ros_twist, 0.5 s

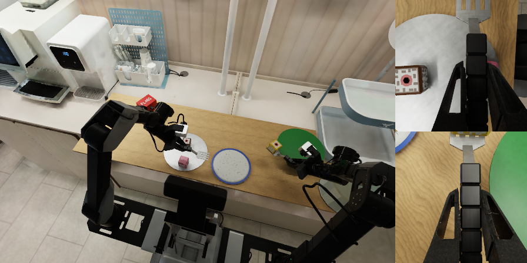R 378 -310 141, 45 61 -65, 79 -61 -2, 16. L 320 131 159, 5 -63 -77, -100 -7 -1, 16. Camera -95 -41 904, 56 15 -82, 26 -97 0

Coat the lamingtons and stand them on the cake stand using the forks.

right_twist: {linear: {x: 0.040, y: -0.109, z: 0.011}, angular: {x: -0.03, y: 0.02, z: -0.67}}
right_gripper: {position: 0.000}
left_twist: {linear: {x: -0.036, y: 0.130, z: -0.010}, angular: {x: -0.06, y: -0.01, z: 0.15}}
left_gripper: {position: 0.000}
